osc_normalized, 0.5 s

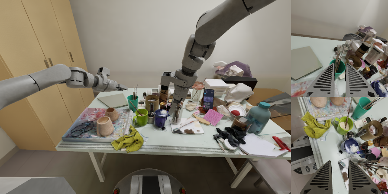R 280 -115 217, 26 12 -96, 92 -33 20, 52. L 492 174 232, 71 -47 -53, -34 -88 33, 33. Base. Camera -237 25 593, 86 0 -50, 0 -100 -1

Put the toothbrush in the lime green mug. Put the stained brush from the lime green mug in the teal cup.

[-0.043, -0.187, -0.268, -0.269, 0.091, 0.449, 0.30, -0.211, 0.062, -0.100, -0.214, -0.011, -0.003, 0.43, 0.000, 0.000, 0.000]
